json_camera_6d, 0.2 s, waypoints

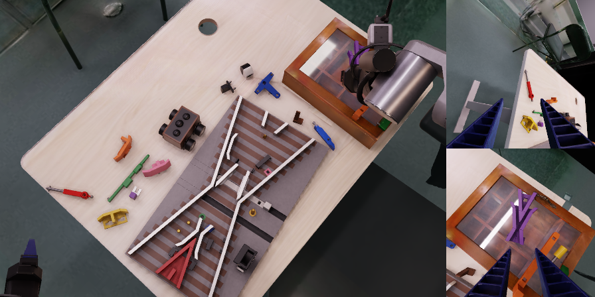R 303 -147 1021, 6 -21 98, 100 3 -5, 38. L -365 199 894, -27 -54 80, 31 -83 -46, 56. Camera 1024, 0 -34 -94
{"right": {"position": [0.303, -0.147, 1.021], "rotation": [0.021, -0.976, -0.215, 0.998, 0.032, -0.049], "gripper": 0.038}, "left": {"position": [-0.365, 0.199, 0.894], "rotation": [-0.913, -0.123, -0.390, 0.309, -0.832, -0.461], "gripper": 0.056}}

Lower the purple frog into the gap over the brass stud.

{"right": {"position": [0.301, -0.146, 1.022], "rotation": [0.020, -0.977, -0.214, 0.999, 0.030, -0.045], "gripper": 0.037}, "left": {"position": [-0.365, 0.199, 0.894], "rotation": [-0.915, -0.119, -0.387, 0.303, -0.836, -0.458], "gripper": 0.056}}
